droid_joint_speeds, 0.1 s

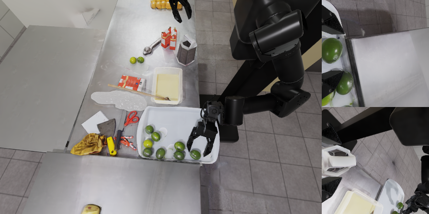R joints -35 -66 33 -113 -32 4 97, 286 -178 276, -46 62 -64, 81 59 -1, 62. L joints 37 12 34 -131 73 24 72, 200 569 75, 17 68 -71, 97 -24 0, 70. Camera 366 705 857, 4 -44 -90, -100 -7 -1

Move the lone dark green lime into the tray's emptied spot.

[0.00, 0.00, 0.00, 0.00, 0.00, 0.00, 0.00, 0.40, 0.03, -0.01, -0.02, -0.01, -0.02, -0.02, -0.04, 0.32]
